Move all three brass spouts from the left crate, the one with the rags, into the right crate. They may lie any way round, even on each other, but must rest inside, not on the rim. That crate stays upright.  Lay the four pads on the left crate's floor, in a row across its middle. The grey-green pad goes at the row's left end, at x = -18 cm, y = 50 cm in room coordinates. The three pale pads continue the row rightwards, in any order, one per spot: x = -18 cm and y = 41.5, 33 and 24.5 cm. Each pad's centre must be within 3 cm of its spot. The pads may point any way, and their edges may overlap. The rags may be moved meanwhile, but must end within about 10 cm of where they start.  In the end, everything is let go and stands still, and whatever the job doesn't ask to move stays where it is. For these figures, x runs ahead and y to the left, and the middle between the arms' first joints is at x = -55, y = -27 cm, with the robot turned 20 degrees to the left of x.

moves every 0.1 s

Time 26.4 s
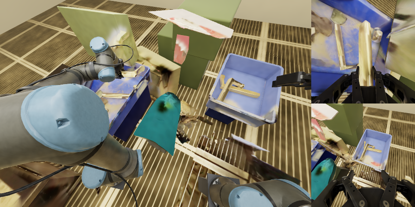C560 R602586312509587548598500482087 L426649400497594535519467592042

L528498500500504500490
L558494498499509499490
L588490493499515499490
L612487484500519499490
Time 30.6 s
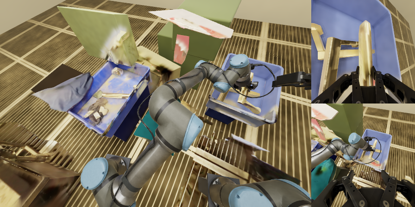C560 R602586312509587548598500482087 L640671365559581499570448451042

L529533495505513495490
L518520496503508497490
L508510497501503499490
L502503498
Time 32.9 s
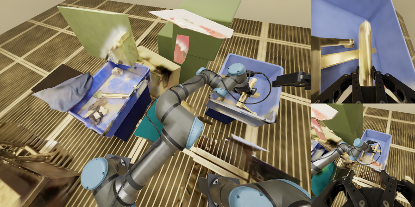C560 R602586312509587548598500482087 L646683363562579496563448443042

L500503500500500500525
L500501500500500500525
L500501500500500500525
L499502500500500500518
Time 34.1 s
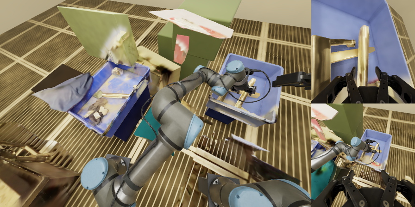C560 R602586312509587548598500482087 L642678363562578496563447443066

L499499502
L499499502
L499499501
hold
hold
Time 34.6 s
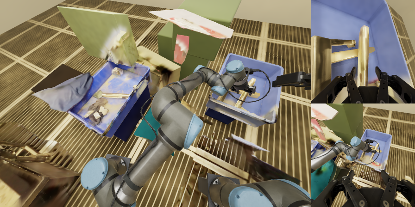C560 R602586312509587548598500482087 L641677363562578496563447443066

hold
hold
L494497502500498502500
L479487504498493506500
L455474507496485511500
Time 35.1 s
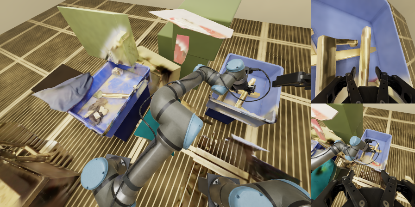C560 R602586312509587548598500482087 L637675364559581498568450447066

L431462505495477516500
L411456501495472519500
L398455494496470520500
L393458488497470519500
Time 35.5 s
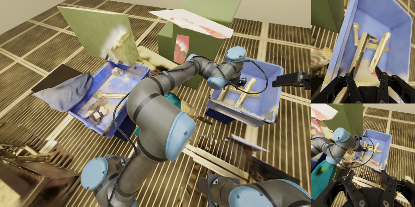C560 R602586312509587548598500482087 L605660364537592510591466477066

L398463483499473517500
L414472482500478514500
L443483487500486509500
L474493494500494504500
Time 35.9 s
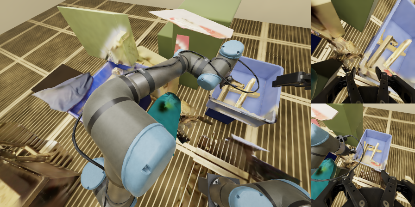C560 R602586312509587548598500482087 L577650359519597516598481501066

L494500499
L500501500
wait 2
L487498506500498501500
L451489523501492502500
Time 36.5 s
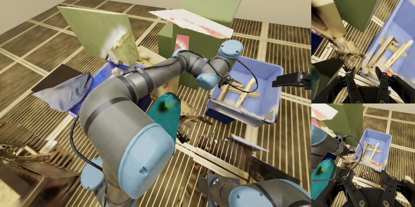C560 R602586312509587548598500482087 L574649360518597517598482503066

L401479541501484503500
L358472547502478504500
L399481530501484503500
L389483519501483504500
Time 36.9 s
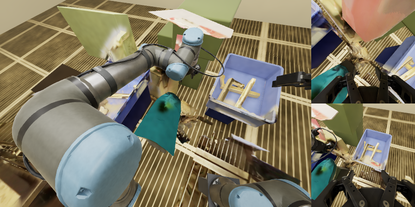C560 R602586312509587548598500482087 L534641373509597521596486524066

L377486509500480504500
L389488506500483504500
L406492496501485503500
L420497490500487503500
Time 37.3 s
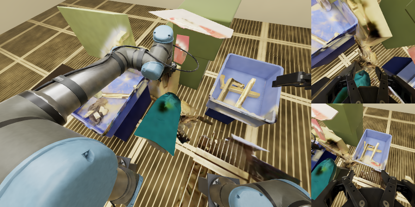C560 R602586312509587548598500482087 L496638374500597523590490543066

L419497488500486503500
L465499494500494502500
L491501498
hold
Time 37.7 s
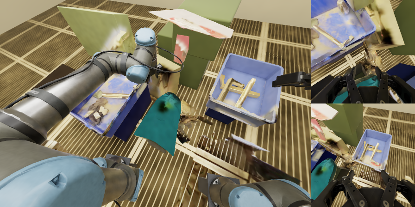C560 R602586312509587548598500482087 L481637372496597523586491551066

hold
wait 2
L485510507500494500500
L446537524499479501500
L394571538499459503500
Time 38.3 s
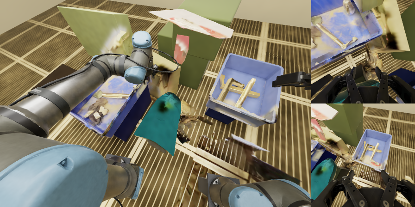C560 R602586312509587548598500482087 L470645377492597522577492563066

L414558528499467503500
L396566517499461503500
L383572503499457503500
L395564500499462503500
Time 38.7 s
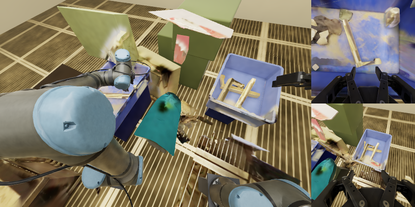C560 R602586312509587548598500482087 L429670383479597512535496594066

L418550489499469503500
L446533488500479502500
L454528489500482502500
L489507497500496501500
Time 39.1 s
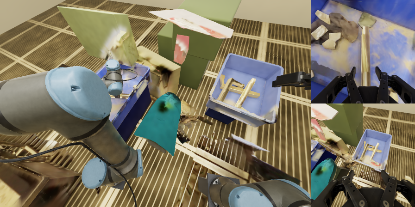C560 R602586312509587548598500482087 L410682379474596506511496599066

hold
hold
hold
hold
L499505501
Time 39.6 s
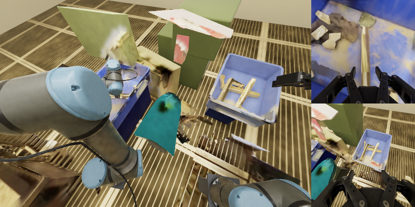C560 R602586312509587548598500482087 L410682379474596506511497599066

L497509501
L496512502
L496513500
L496513500
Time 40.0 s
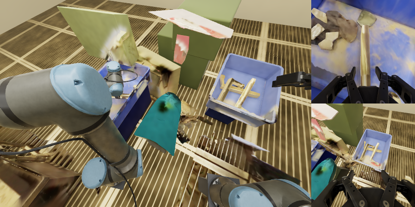C560 R602586312509587548598500482087 L409686380473596506511497599066

L496512500
L497508501
L498508500
L498508500500501499500
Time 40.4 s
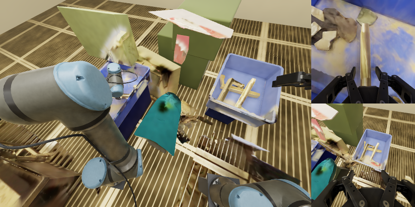C560 R602586312509587548598500482087 L408689380473596506511497599066

L498509500
L499505500
L499502500
hold
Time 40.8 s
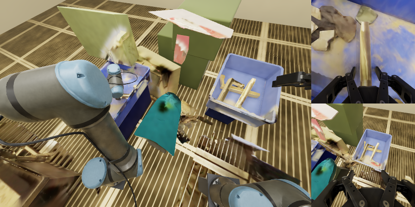C560 R602586312509587548598500482087 L408690381474596506512497599066

hold
L500500500500500500460
L500500500500500500460
L500500500500500500460
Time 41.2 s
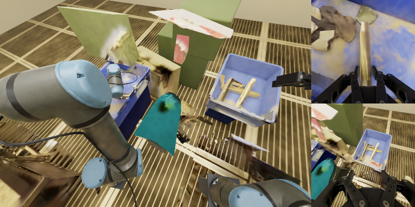C560 R602586312509587548598500482087 L408690381474596506512497599040

L500500500500500500460
L500500500500500500468
L500500499500500500470
L500500500500500500470
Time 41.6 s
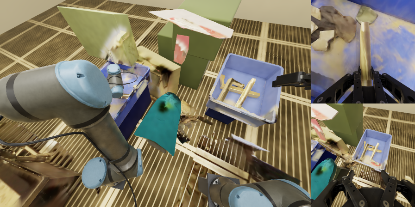C560 R602586312509587548598500482087 L408690381474596506512497599031

L500500500500500500470
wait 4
L501495499
L501489499
L501488500
L501486502
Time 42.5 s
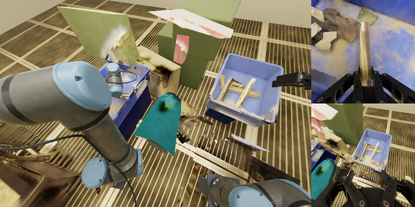C560 R602586312509587548598500482087 L408688380474596506512497599031

L502485502
L502486502
L501492502
L500497502
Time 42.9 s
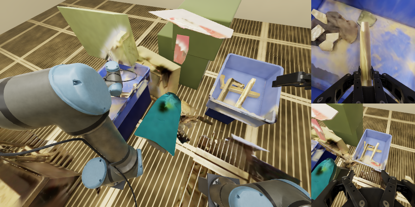C560 R602586312509587548598500482087 L409685380474596506512497599031

L500497502
L500497502
L500498502
hold
hold
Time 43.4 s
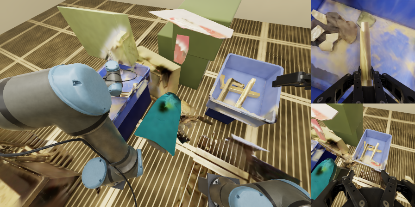C560 R602586312509587548598500482087 L409684380474596506512497599031

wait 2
L504471506501506500490
L513415513504516501490
L517391513506521501490
L512426506504514501490
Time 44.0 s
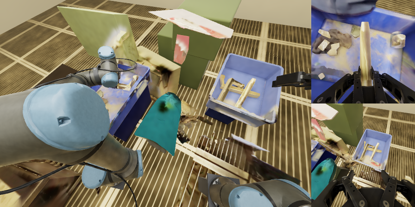C560 R602586312509587548598500482087 L413658384475596515529492595031

L504479500501505500490
hold
hold
hold
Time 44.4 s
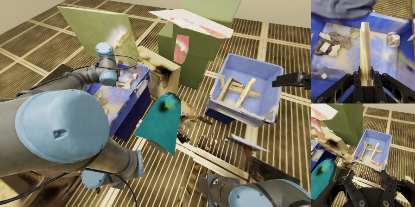C560 R602586312509587548598500482087 L413655384475596516531492595031

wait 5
L507499501500501499490
L528497506499505499490
L560494512499512498490
L593491515499518497490
L620489510499524495490
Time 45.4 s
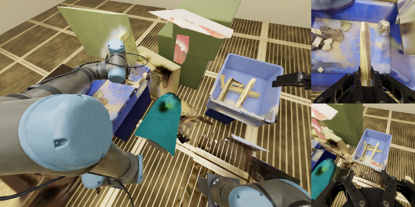C560 R602586312509587548598500482087 L436654388481596518545492589031

L643487500499527495490
L658485484498530494490
L605490485498520496490
L608490472498521496490
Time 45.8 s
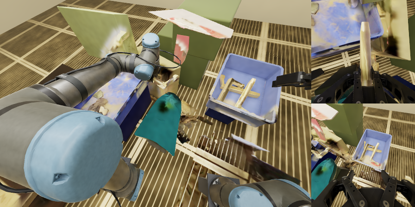C560 R602586312509587548598500482087 L483650384493598520570490571031

L619489456498523497490
L609489459498521497490
L598489450497520498490
L598489438497521498490
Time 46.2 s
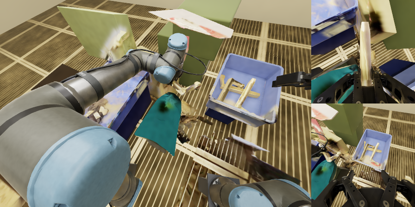C560 R602586312509587548598500482087 L521646367501598517586490550031

L589490443498518497490
L572492443498516498490
L563492443498514498490
L575490430497518498490
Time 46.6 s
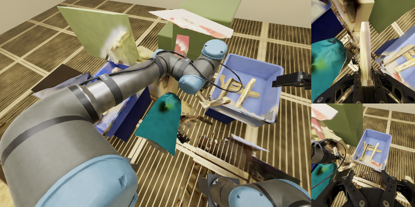C560 R602586312509587548598500482087 L551643344508599513595488530031

L543494456498510499490
L519496481499505500490
L505498495
L501499500
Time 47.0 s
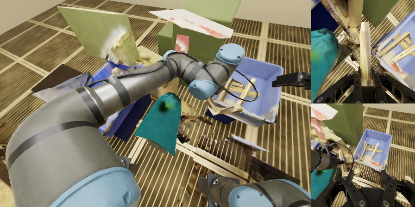C560 R602586312509587548598500482087 L559642336509599511596489524031

hold
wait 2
L509500506501502499490
L529502520504508497490
L558506538508516494490
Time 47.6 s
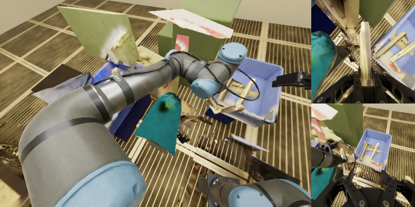C560 R602586312509587548598500482087 L565642341512598513597486518031

L582512552511523493490
L595518558513527492490
L596524555515527493490
L587527547515525494490
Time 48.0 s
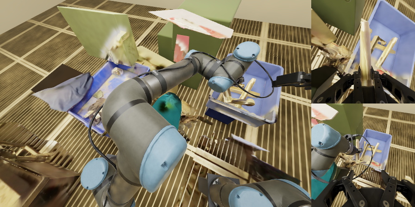C560 R602586312509587548598500482087 L598649361527593523596477483031

L570525535513521495490
L544518522509514497490
L520508508504506499490
L505501501
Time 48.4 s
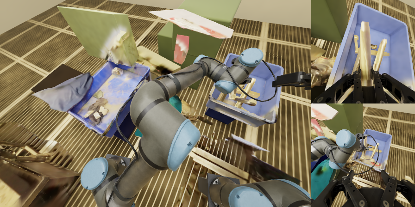C560 R602586312509587548598500482087 L613655368534590528591476466031

hold
hold
hold
L509516499503504502490
L527552494509513509490
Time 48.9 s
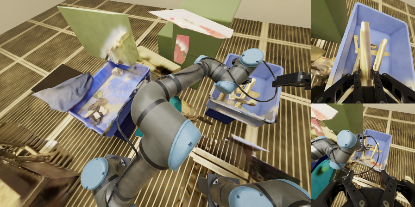C560 R602586312509587548598500482087 L614658368533590529591479463031

L543585487514522514490
L539580485513520514490
L520545491507511507490
L506511498503503502490
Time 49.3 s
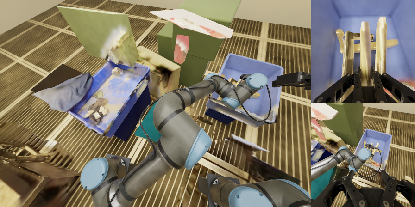C560 R602586312509587548598500482087 L626682364527590534583497444031

hold
L500498501
L500498500
L500498500
hold
L501498500
hold
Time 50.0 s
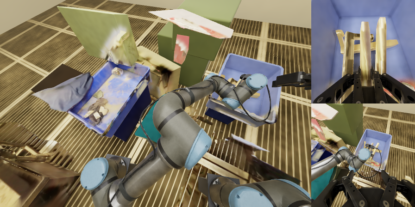C560 R602586312509587548598500482087 L626682364527590535583497444031

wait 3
L500504500
L501509499
L501509499
L501512498
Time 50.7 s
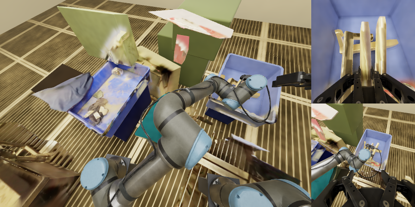C560 R602586312509587548598500482087 L626683364527590535583497444031

L501511498
L501512498
L500507499
L500505500
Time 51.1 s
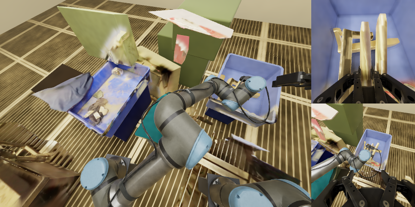C560 R602586312509587548598500482087 L626685363527590535583497444031

L499504500499500500517
L500503500499500500517
L500503500499500500517
L499503500500500500510
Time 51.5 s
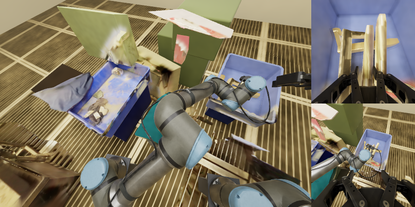C560 R602586312509587548598500482087 L627685363528590535582496444048

L497499498
L495495496
L495488495
L496487495
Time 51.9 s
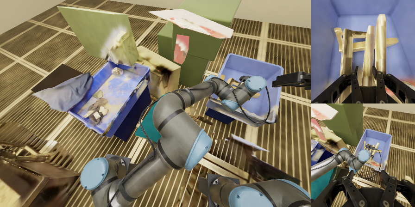C560 R602586312509587548598500482087 L625683362527590535583496444048

L497487495
L497487494
L498491495
L499496497
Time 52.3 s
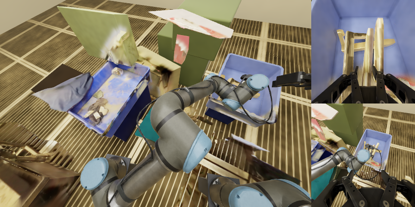C560 R602586312509587548598500482087 L624679361527590535583496444048

hold
hold
L495495502
L480482510
L458463520499500501500
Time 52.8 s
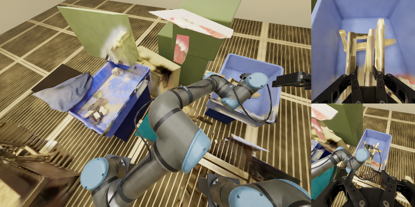C560 R602586312509587548598500482087 L620676362527590534582497444048

L435446527
L417436527
L404433522
L396435514
